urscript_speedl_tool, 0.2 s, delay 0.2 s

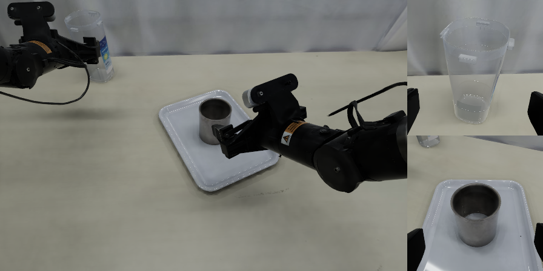R 74 369 355, -46 48 75, 85 0 52, 99. L -284 338 547, 2 39 92, 100 0 -2, 99. Camera 488, 1 76 65, 100 -1 0

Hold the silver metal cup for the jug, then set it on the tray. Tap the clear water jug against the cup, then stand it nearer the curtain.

speedl(in_tool([0.002, 0.001, 0.001, 0.00, 0.00, 0.00]), a=5) # right
rq_move(0) # right
speedl(in_tool([0.001, -0.010, 0.000, 0.02, 0.02, -0.01]), a=5) # left
rq_move(0) # left
